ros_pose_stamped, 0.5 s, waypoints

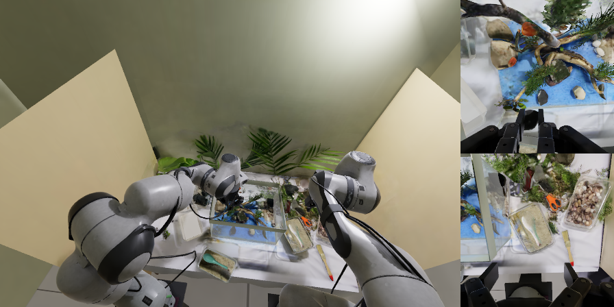R 341 -374 354, 0 0 -100, -4 -100 0, 88. L 398 11 202, -8 -5 -100, -6 -100 5, 20. Camera -73 -5 1109, 68 4 -73, 10 -99 3
right_pose: {position: {x: 0.3414, y: -0.3736, z: 0.3540}, orientation: {x: 1.000, y: -0.020, z: -0.001, w: 0.002}}
right_gripper: {position: 0.0880}
left_pose: {position: {x: 0.3982, y: 0.0108, z: 0.2017}, orientation: {x: 0.998, y: -0.032, z: -0.037, w: 0.026}}
left_gripper: {position: 0.0201}

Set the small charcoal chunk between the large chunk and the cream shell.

right_gripper: {position: 0.0884}
left_pose: {position: {x: 0.3600, y: -0.0636, z: 0.0817}, orientation: {x: 0.999, y: -0.008, z: -0.028, w: 0.027}}
left_gripper: {position: 0.0003}
